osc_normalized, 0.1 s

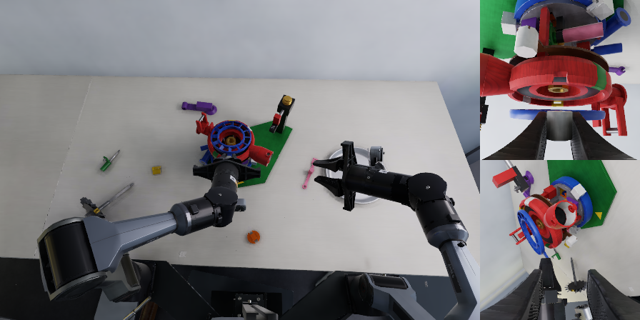R 253 -155 244, 40 71 -57, -67 -19 -71, 35. L 299 70 190, 77 0 -63, -1 100 0, 18. Camera -17 24 871, 42 2 -91, 5 -100 0

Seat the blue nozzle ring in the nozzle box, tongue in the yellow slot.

[0.000, 0.000, 0.000, 0.000, 0.000, 0.000, 0.29, -0.001, 0.001, -0.022, 0.000, 0.000, 0.000, 0.93]
